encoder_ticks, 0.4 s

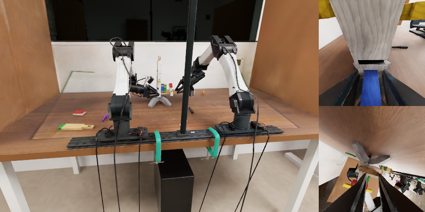R joints 6 131 98 -49 -54 75, 438 -69 82, -1 82 -57, -92 -24 -33, 27. L joints -4 136 89 -28 73 76, 443 65 68, 3 -96 -28, -100 -2 -1, 44. Camera -597 174 378, 93 -11 -36, -12 -99 0
2116,3541,3158,1487,1431,2899,27,2007,3600,3060,1727,2879,2913,44

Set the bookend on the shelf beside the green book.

2113,3537,3157,1495,1426,2905,18,2003,3606,3071,1701,2884,2934,32
